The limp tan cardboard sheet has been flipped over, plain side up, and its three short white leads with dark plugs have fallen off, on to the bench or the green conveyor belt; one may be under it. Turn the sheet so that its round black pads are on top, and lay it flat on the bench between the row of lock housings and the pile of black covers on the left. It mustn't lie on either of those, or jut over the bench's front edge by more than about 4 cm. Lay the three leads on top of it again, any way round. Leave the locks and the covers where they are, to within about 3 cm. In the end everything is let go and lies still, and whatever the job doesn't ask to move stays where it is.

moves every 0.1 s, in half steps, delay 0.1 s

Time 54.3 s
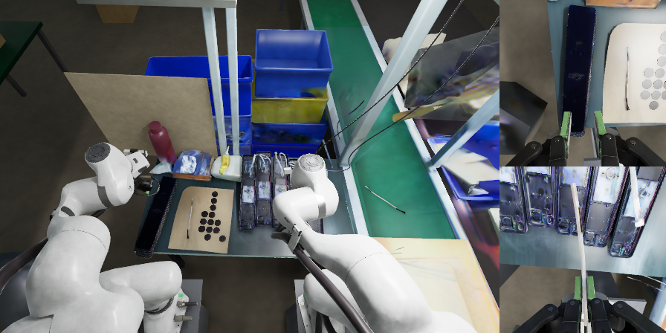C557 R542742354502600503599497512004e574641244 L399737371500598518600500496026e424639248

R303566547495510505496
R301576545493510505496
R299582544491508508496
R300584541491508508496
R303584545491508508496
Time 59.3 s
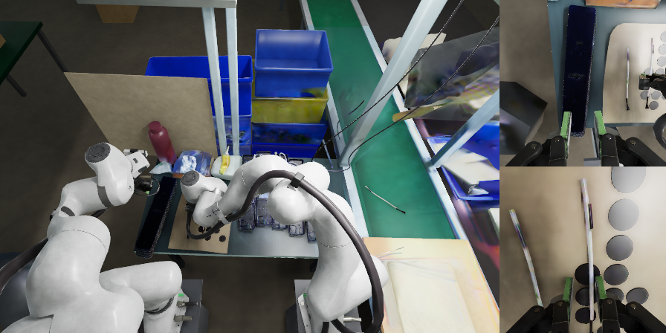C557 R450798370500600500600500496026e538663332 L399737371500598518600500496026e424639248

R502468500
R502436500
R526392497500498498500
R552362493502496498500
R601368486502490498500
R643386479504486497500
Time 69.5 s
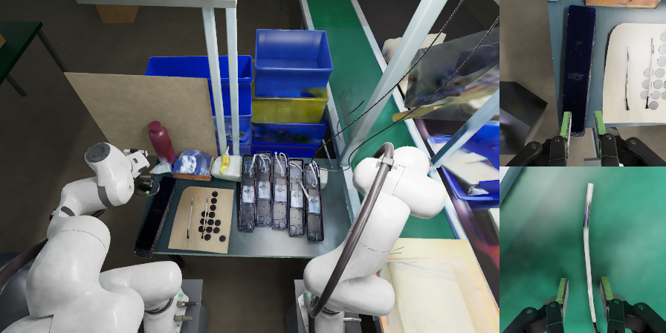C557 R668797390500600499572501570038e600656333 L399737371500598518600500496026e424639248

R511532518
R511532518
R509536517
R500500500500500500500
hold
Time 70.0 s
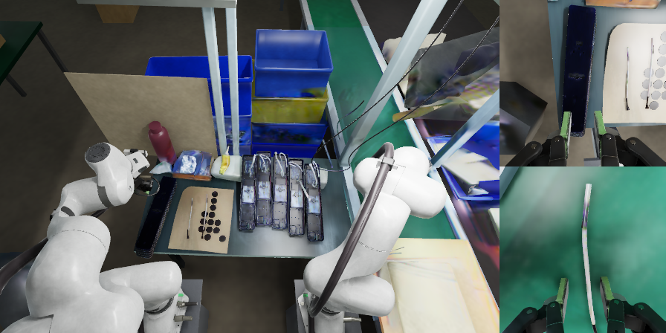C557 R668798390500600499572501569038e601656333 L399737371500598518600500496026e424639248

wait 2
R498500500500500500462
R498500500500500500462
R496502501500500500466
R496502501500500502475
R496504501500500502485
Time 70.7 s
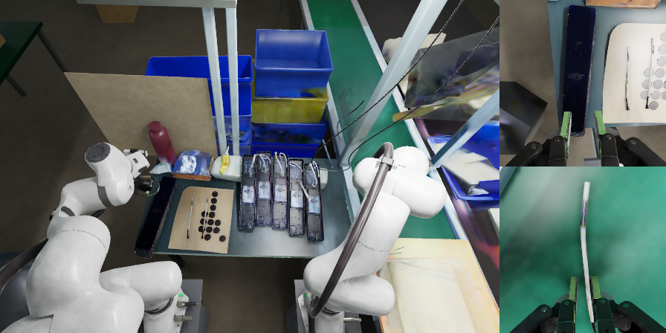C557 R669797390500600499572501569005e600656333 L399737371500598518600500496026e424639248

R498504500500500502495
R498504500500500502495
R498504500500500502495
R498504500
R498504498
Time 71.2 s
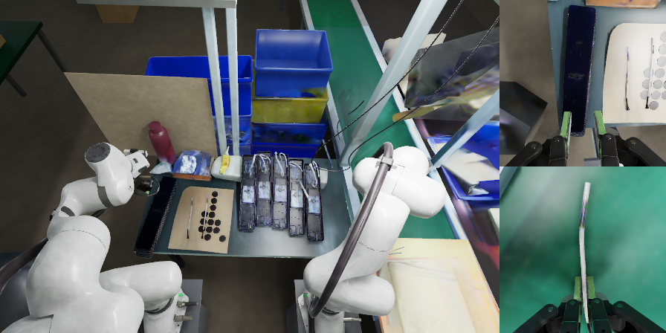C557 R669797390500600500573500569004e600656333 L399737371500598518600500496026e424639248

R498504498
R498504498
R498480498
R498456500
R500420500
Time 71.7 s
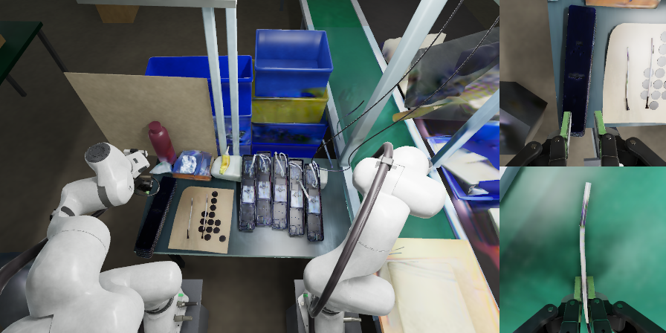C557 R668797390498600499572502569004e600655332 L399737371500598518600500496026e424639248

R505386503
R507400503
R506428501
R506462497
R507484493497502494495
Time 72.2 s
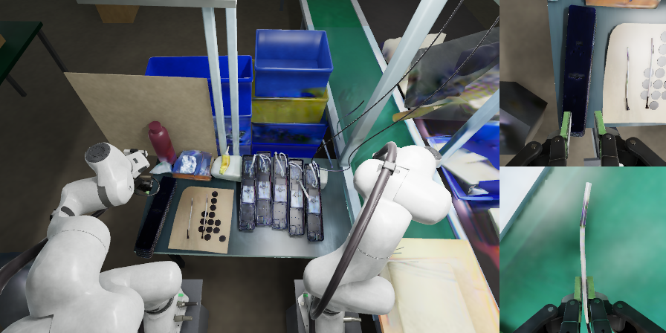C557 R668783391497600500572502570004e597650327 L399737371500598518600500496026e424639248

R505494495497502494496
R504496499
R505496503
R505496503
R507496503
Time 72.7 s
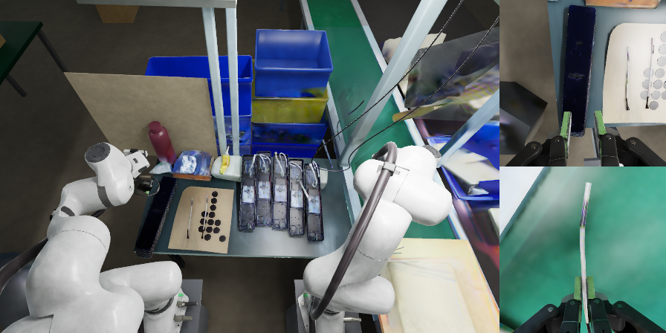C557 R668783390499600498572502569004e597649326 L399737371500598518600500496026e424639248

R505498503
R505500503
R502500502
hold
hold
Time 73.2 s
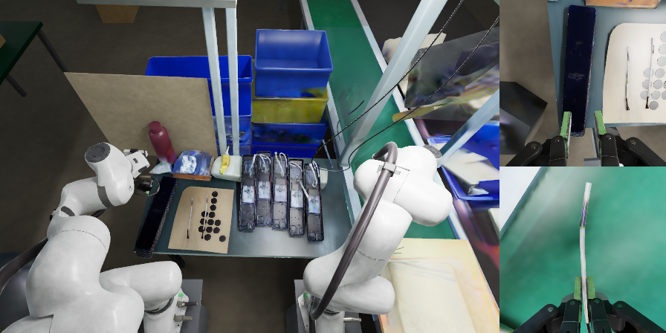C557 R668782390500600499572501569004e596648325 L399737371500598518600500496026e424639248

hold
R479484485500502500496
R460466470500504500496
R430438447500510500496
R404412430502514502496
R381394415504516501496
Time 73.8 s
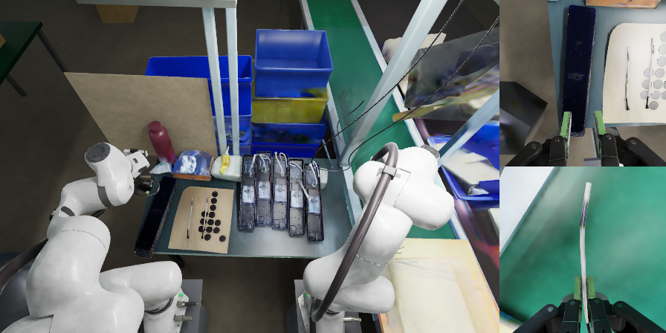C557 R663777385501600497575501567004e593644316 L399737371500598518600500496026e424639248

R368386406505518503496
R354388400505518505496
R348394399505520507496
R343404402505520507496
R339412405505520505496
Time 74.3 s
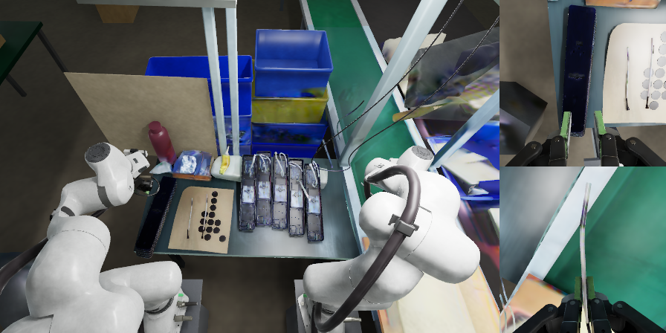C557 R643761372502600498581500559004e587633289 L399737371500598518600500496026e424639248

R336422409503518504496
R338428411502520502496
R339436417502520500496
R342442420502520500496
R338450435502520500496
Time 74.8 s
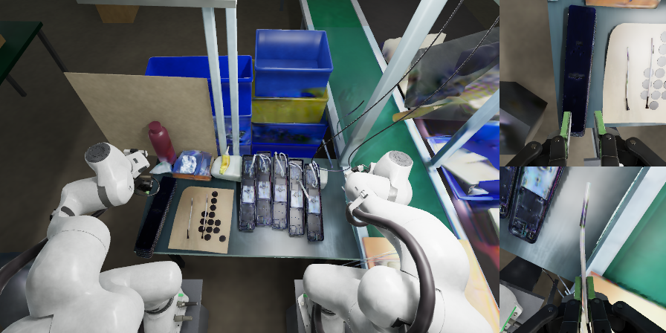C557 R609748357500600498587500549004e579637252 L399737371500598518600500496026e424639248

R329458451502522502496
R323468472502522502496
R319474487500520502496
R319482499498520502496
R319486510497520505496
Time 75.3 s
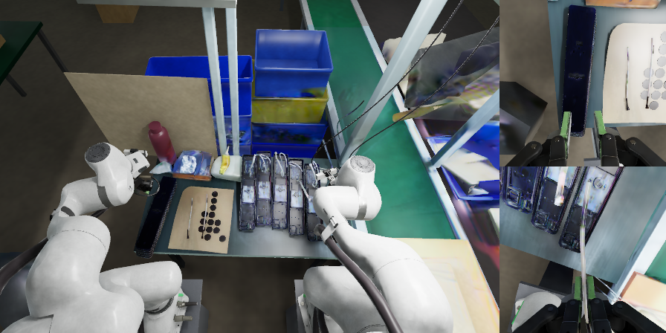C557 R580743352501600501592498539004e576645236 L399737371500598518600500496026e424639248

R320494516497520505496
R317496524495520505496
R315510533494520503496
R312522537492520503496
R312542539490518504496
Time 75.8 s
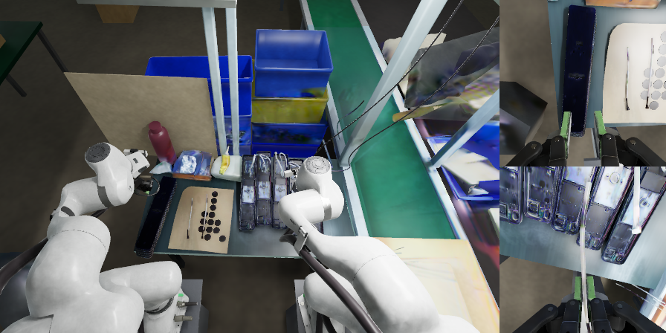C557 R545744354502600504597497526004e577641243 L399737371500598518600500496026e424639248

R310556540491518506496
R310570540489518506496
R310580538487520506496
R307584536487520506496
R309588536487520506496
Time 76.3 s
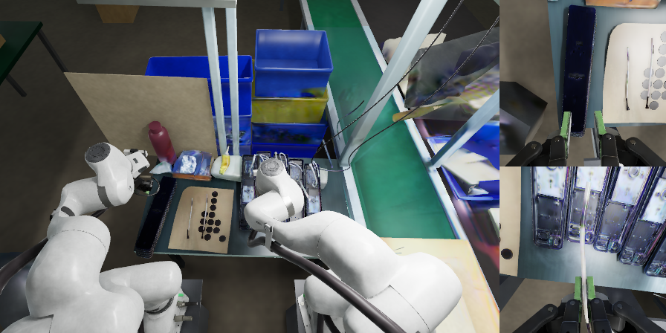C557 R518753358502600506599497516004e570634263 L399737371500598518600500496026e424639248

R312588541489520506496
R313590543487520506496
R313592543487520506496
R311594544487522506496
R326600539487520506495
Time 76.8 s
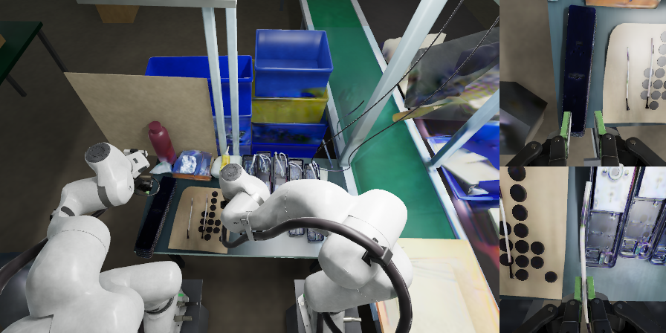C557 R486768363502600506600497505004e559636297 L399737371500598518600500496026e424639248

R342608534487520506496
R389614528489514504496
R429618525490510502496
R461606519492508501495
R477592518494506501496
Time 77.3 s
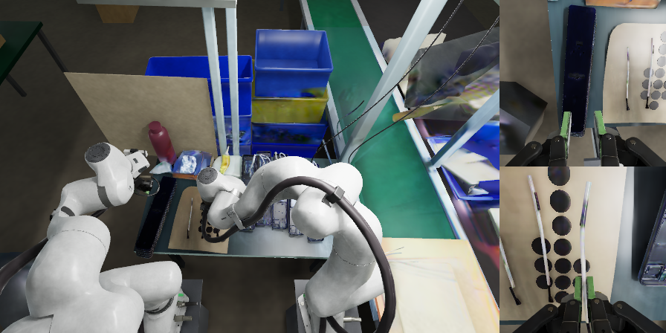C557 R467786366500600502600500498004e550647320 L399737371500598518600500496026e424639248

R482574515496504501496
R484562515
R486550513
R488544512
R488532512
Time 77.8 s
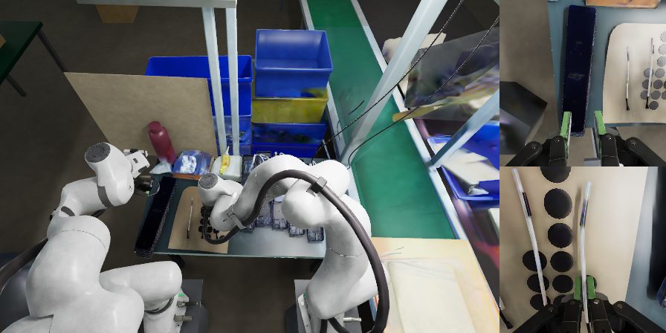C557 R467796366499600501600501498004e546653327 L399737371500598518600500496026e424639248

R490524512
R490518512498504498522
R492514512498504498522
R492514512498504498520
R494514509498504498511
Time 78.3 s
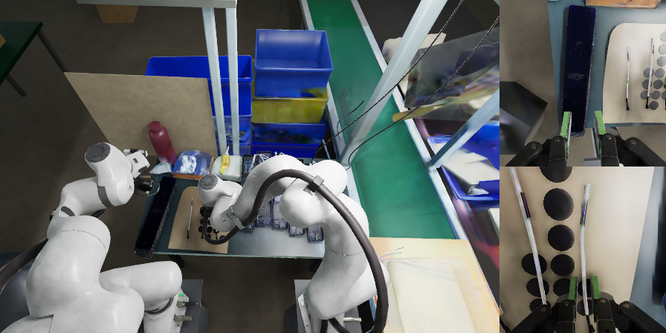C557 R466797367499600501600501497024e545655328 L399737371500598518600500496026e424639248

R493514507
R497512505
R498506502
hold
R504496499
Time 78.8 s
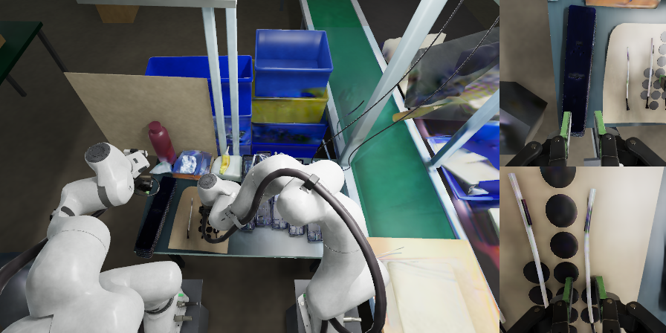C557 R465799368499600500600501496026e544656329 L399737371500598518600500496026e424639248

R504494497
R504496497
R504496497
R504496497
R504496497
R502496498
R502496498
R502496498
R502496498
R504496497
R504496497
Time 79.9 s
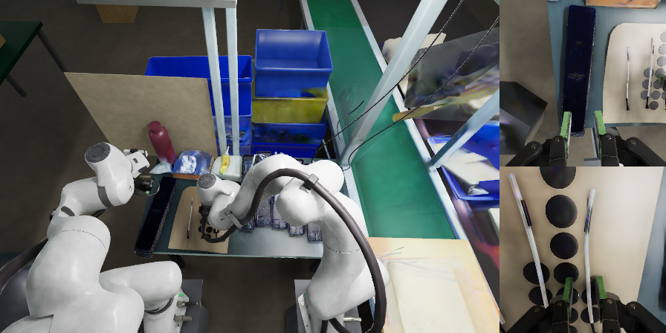C557 R465799368500600500600500496026e543656329 L399737371500598518600500496026e424639248

R504498497
R504500497
hold
hold
hold
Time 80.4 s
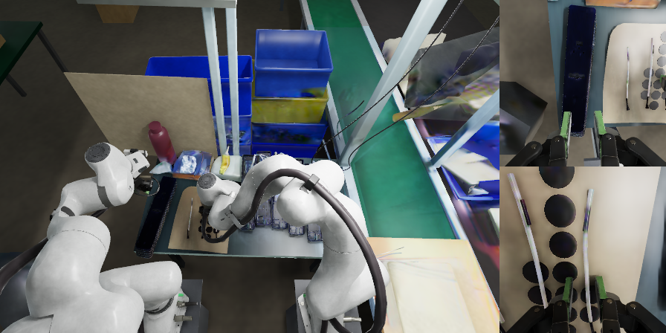C557 R465799368500600500600500496026e544656329 L399737371500598518600500496026e424639248

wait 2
R498476500
R498452500
R500414500
R502382500
R508362501
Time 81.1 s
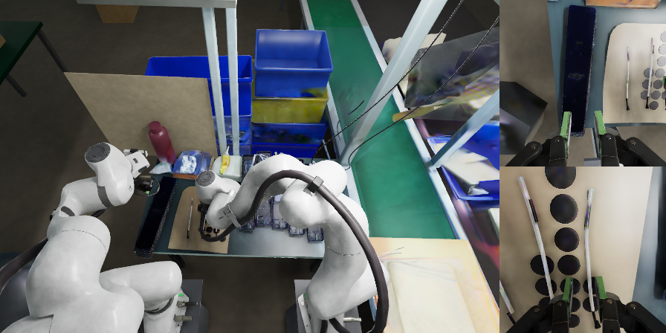C557 R464790368500600500600500494026e546652325 L399737371500598518600500496026e424639248

R510356500502494500500
R514374500502494500500
R514396500500494498500
R512438500
R509472503
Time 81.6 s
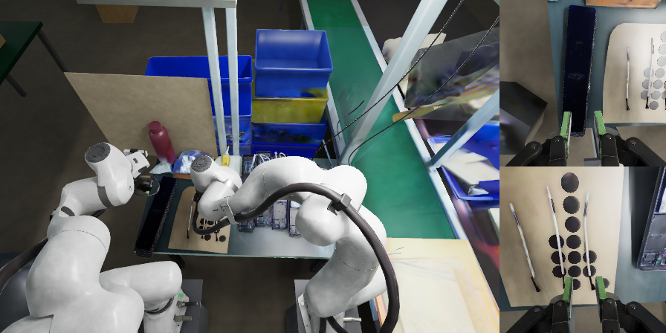C557 R465767367501600501600500494026e552643314 L399737371500598518600500496026e424639248

R505494503
R503506504
R501506504
R499504504
R497502505
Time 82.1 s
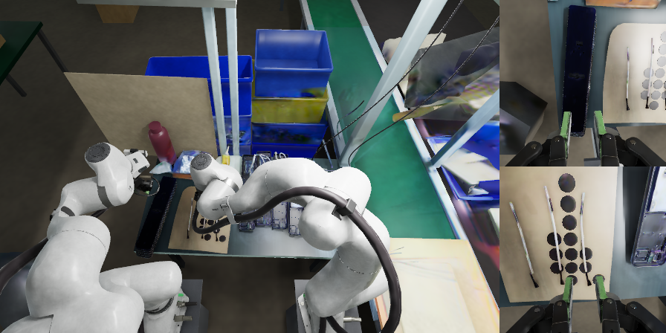C557 R466766367501600501600499495026e553642312 L399737371500598518600500496026e424639248

R496502503
R494504503
R494504501
R494504501
R494502503
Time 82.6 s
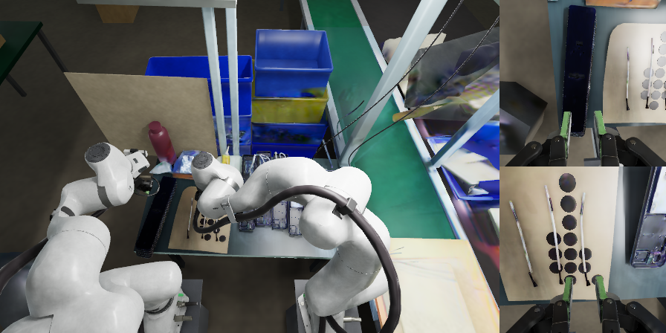C557 R466766367501600500600499496026e553642312 L399737371500598518600500496026e424639248

R495498505
R495498505
R496498503
hold
hold
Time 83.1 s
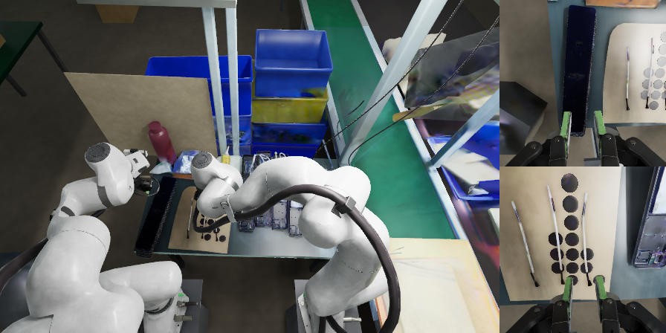C557 R465766368500600499600500496026e553642313 L399737371500598518600500496026e424639248

hold
hold
hold
hold
hold
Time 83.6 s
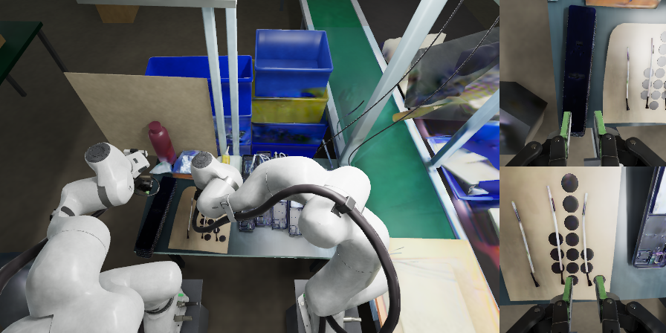C557 R465766368500600499600500496026e553642313 L399737371500598518600500496026e424639248

hold
hold
hold
hold
hold
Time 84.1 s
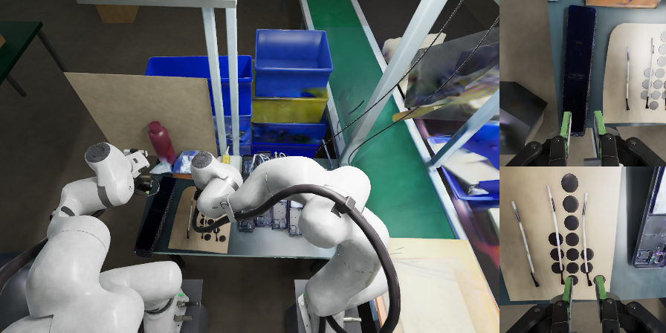C557 R465766368500600499600500496026e553642313 L399737371500598518600500496026e424639248

hold
hold
hold
hold
hold
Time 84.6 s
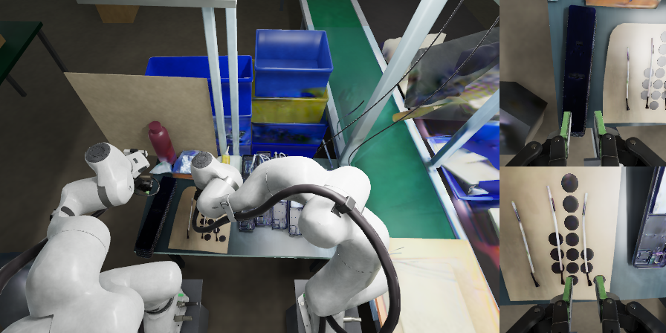C557 R465766368500600499600500496026e553642313 L399737371500598518600500496026e424639248

done
